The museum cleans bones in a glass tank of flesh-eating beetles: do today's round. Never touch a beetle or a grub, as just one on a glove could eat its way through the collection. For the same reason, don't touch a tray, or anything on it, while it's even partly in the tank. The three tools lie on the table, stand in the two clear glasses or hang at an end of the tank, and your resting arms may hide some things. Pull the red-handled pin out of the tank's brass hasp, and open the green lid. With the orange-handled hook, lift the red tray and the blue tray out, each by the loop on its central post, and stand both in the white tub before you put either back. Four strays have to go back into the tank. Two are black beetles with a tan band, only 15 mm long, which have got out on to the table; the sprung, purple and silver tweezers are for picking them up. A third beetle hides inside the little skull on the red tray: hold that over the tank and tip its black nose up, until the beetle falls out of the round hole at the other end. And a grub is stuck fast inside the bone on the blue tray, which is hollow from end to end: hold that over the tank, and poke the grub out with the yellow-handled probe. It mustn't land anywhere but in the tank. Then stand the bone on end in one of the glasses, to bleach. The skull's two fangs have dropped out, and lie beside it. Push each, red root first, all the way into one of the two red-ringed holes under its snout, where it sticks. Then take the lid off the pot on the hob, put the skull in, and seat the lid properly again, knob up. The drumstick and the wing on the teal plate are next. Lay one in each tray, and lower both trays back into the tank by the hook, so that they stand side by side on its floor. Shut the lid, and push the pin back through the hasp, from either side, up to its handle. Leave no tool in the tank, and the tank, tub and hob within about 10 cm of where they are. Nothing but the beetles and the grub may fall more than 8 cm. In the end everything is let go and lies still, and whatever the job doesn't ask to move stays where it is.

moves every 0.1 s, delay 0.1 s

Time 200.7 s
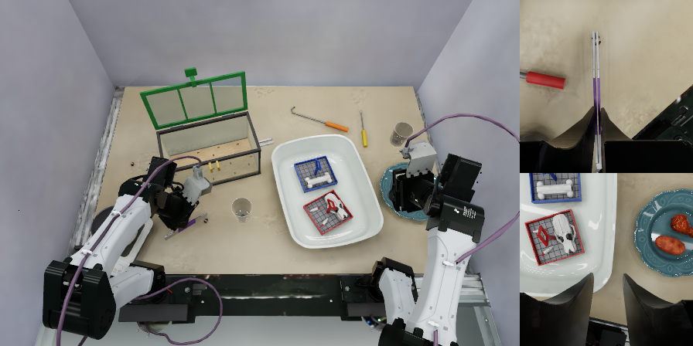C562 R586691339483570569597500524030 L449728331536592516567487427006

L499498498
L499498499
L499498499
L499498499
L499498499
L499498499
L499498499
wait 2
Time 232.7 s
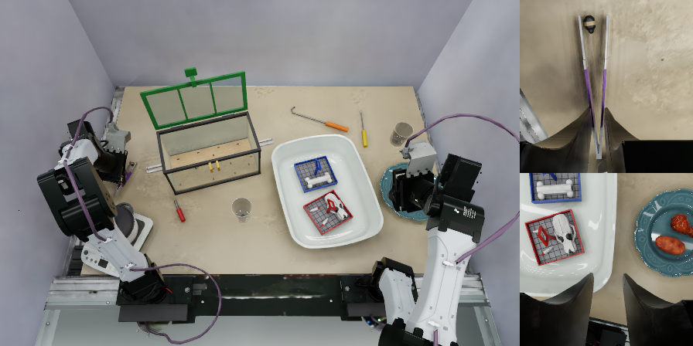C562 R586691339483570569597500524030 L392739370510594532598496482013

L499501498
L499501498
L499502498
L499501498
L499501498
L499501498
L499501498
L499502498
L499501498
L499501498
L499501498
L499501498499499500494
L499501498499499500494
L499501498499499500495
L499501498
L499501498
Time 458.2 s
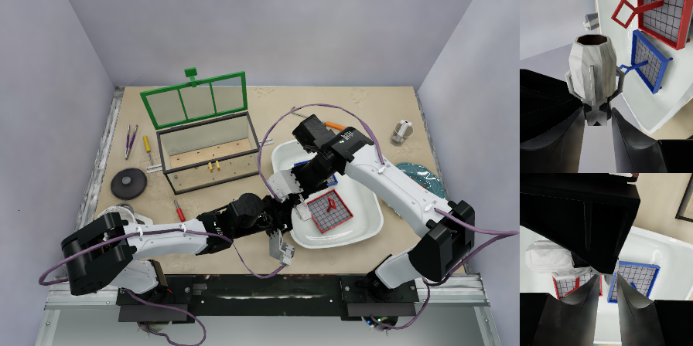C562 R527701343457590493454484587017 L525702340587534536464593499028

R521485509
R524485510
R527488511503501496500
R524494509504501494500
R521498508504501494500
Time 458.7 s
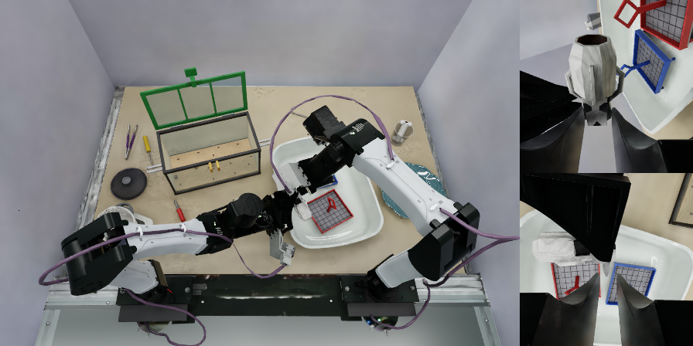C562 R528696343450586489453484587017 L525701340587533537464593499028

R519501508504501493500 L499502500
R518502509504502493500
R518502510504503493500
R518502510504503494500 L499502500
R518502511504503494500
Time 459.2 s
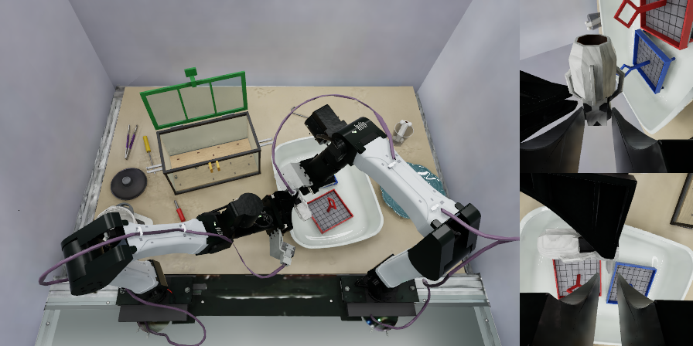C562 R529695343450586488452484586017 L525701340587533537464593499028

R518502511504503494500
R518502510504503493500
R517502510504503493500
R517502510505503493500
R517502511505503493500
R517502511505503493500
R500500500500500500500
hold
R502500502
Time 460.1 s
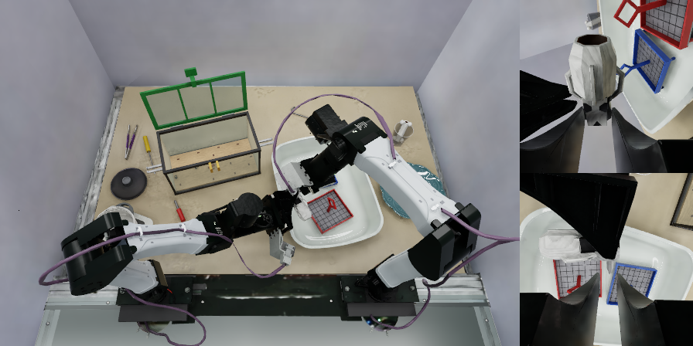C562 R528695342449585487451484586017 L525701341587533537464593499028

R507502506502502497500
R510503508503503495500
R511503509504503495500
R509503507503502496500
R504502503502501498500
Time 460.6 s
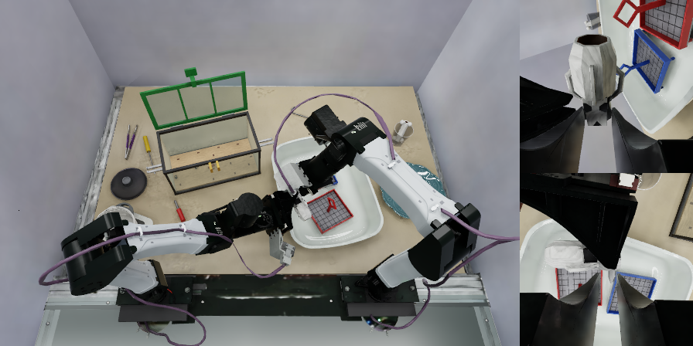C562 R526694340446583484451485586017 L525701341587534537464593499028

R502501502501500499500
R504502503
R507503506502502496500
R510504508503503495500
R510504509504503494500
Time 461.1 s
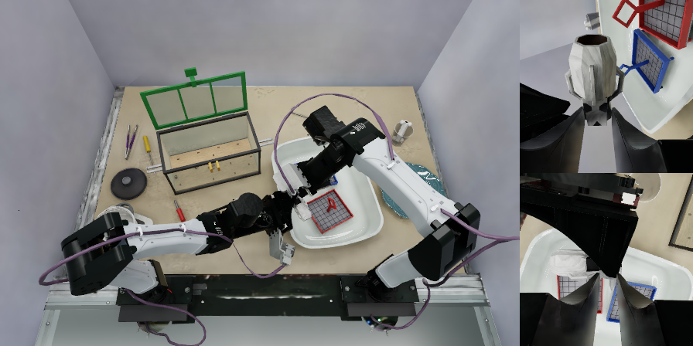C562 R524693338443580480449485585017 L525701341587534537464593499028

R511504509504503494500
R511504509504503494500
R512504510504503494500
R512504510504503494500
R512504510504503494500
R512504510504503494500
R512504510504503494500
R511504510504503494500
R511504509504503494500
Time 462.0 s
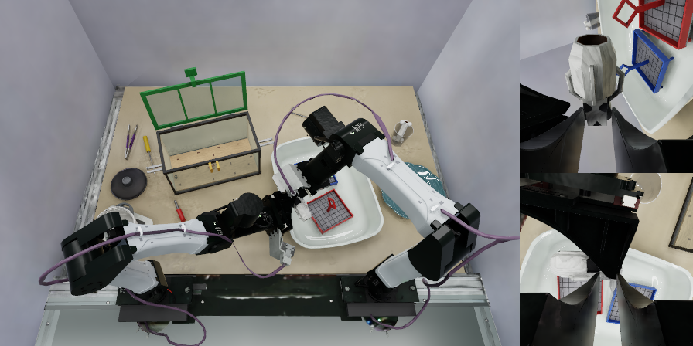C562 R524693338444580480449485585017 L525701341587534537464593499028

R509504508503502495500
R508504507503502496500
R508503507502502496500
R508503507502502496500
R508503507503502496500
R508504506502502496500
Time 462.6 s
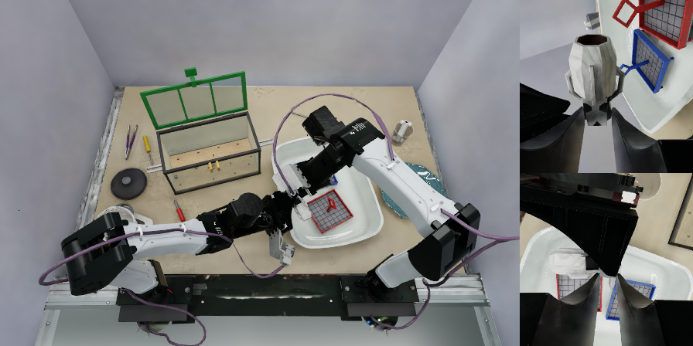C562 R524693339444581481449484585017 L525701341587534537464593499028

R508504506502502496500
R508504506502502496500
R508504506502502496500
R508504506502502496500
R508504506502502496500
R508504505502502496500
R506503504501501497500
R504503502
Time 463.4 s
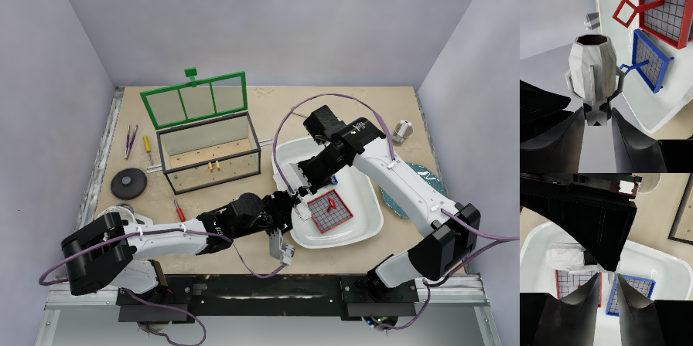C562 R525694340446582484450484585017 L525701341587534537464593499028

R502502500
R501502500
R501502500
R501502500
R501502499
R501502499
R501502499
R501502499
hold
R501502499
hold
R508507501498500499500
R516512502495499498500
R522509510497499499500
R523504515499498501500
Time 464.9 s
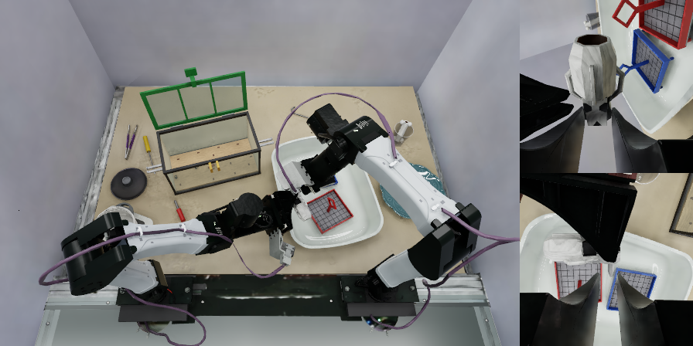C562 R529695342447584485451485586017 L525702340587534537464593499028

R517502512500497502500
R512499508500496503500
R503497502500496503500
R498497500499497504500
R496497499500498503500
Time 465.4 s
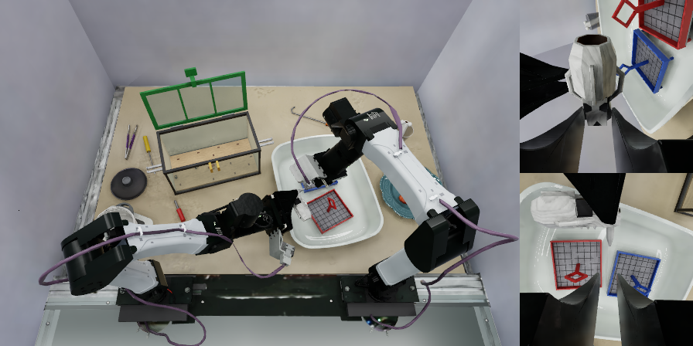C562 R536696347449585485451485586017 L525702340587534537464593499028

R495498498500499503500
R496498498
R496498498
R496498498
R496498498
R496498498
R496498498
R496498498
R496498498
R496498498
R497499498
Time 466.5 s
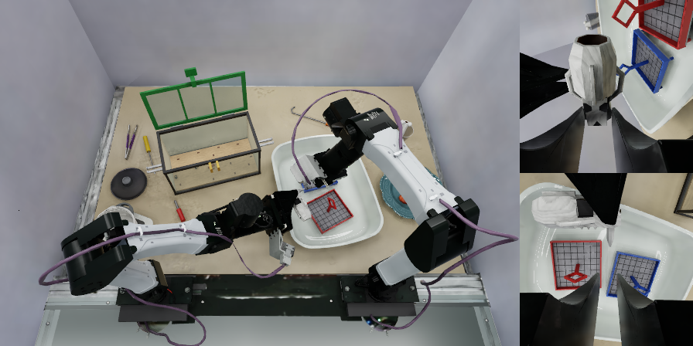C562 R536696347448584485451485586017 L525702340587534537464593499028

R498499498
R499500498
hold
hold
hold
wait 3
